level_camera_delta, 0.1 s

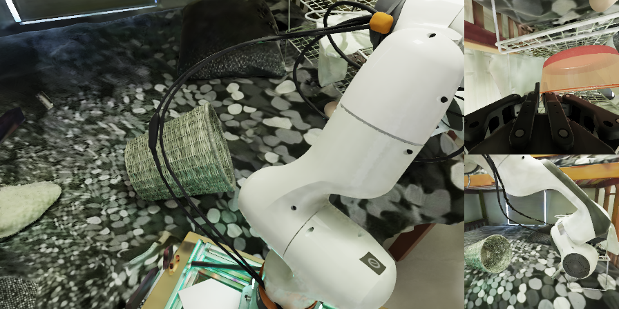R 558 580 819, -5 25 97, -100 -5 -4, 7. Camera 857, 0 74 67, 100 0 0

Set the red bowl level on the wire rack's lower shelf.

R497509544498504500493
